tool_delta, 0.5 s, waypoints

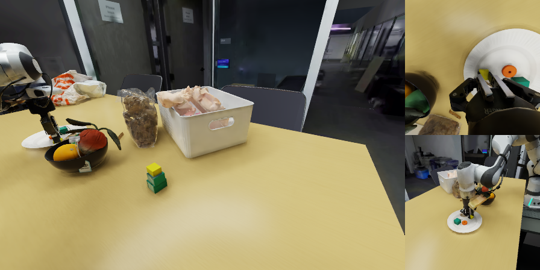R -613 320 610, 10 99 -11, -60 14 79, 26. Camera 341, -1 46 89, 100 2 0

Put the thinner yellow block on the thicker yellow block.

R489462388500500499474
